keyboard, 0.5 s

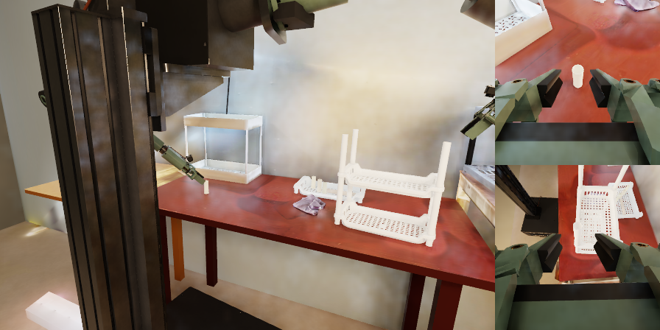R 561 93 722, -54 80 28, 47 1 88, 46. L -198 364 1186, 71 68 19, 25 1 -97, 39. Camera 429, 0 24 97, 100 -1 0

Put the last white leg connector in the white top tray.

L> d19 f18 w6 x39
